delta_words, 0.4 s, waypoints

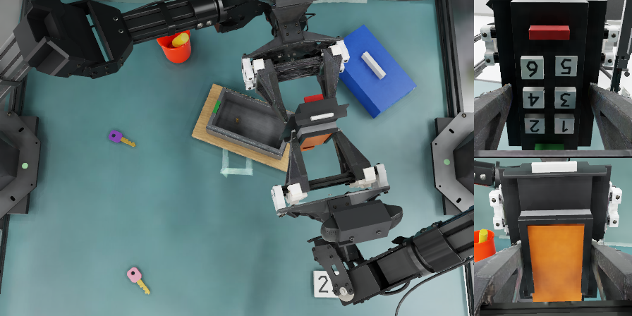R 104 560 153, -21 -1 98, 98 1 21, 48. L 96 563 187, 20 -8 -98, -98 -2 -20, 58. Camera 769, -1 98 21, 100 1 0

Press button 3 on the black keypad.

R right 1 away 2 tipaway 0 close 43 L left 5 up 3 away 28 tipnear 1 ccw 2 open 1
